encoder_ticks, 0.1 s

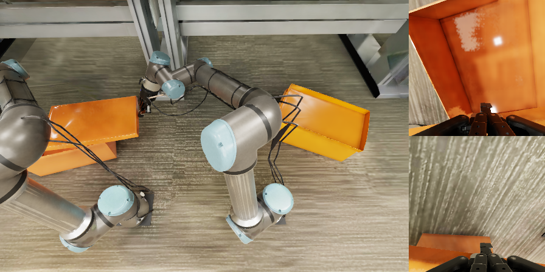R joints 123 -66 84 -111 -59 -77, 403 275 219, -24 46 -85, -92 -38 5, 0. L joints 133 -76 86 -81 -103 135, 319 707 240, -7 -37 -93, 100 -1 -7, 0. Camera -185 -36 998, 51 1 -86, -1 -100 -1
3448,1293,3007,780,1376,1167,0,3561,1184,3022,1122,878,3580,0

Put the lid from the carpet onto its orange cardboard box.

3471,1316,2981,761,1374,1186,0,3584,1201,3002,1121,876,3600,0
